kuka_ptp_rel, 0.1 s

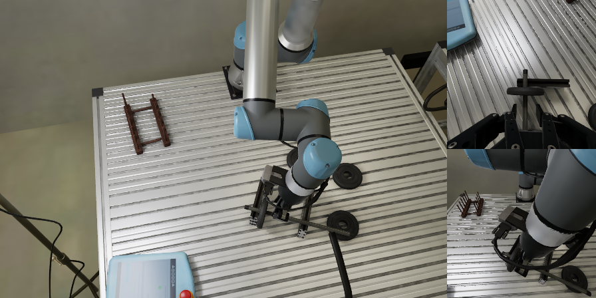R joints 75 -70 100 -117 -102 -76, 571 -73 110, -10 -19 -98, -87 48 0, 40. Camera 997 -316 1126, -53 12 -84, 22 98 0

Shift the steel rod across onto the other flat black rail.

PTP_REL {A1 -0.08, A2 0.33, A3 0.39, A4 -0.73, A5 0.00, A6 -0.08}
GRIP(40.5)
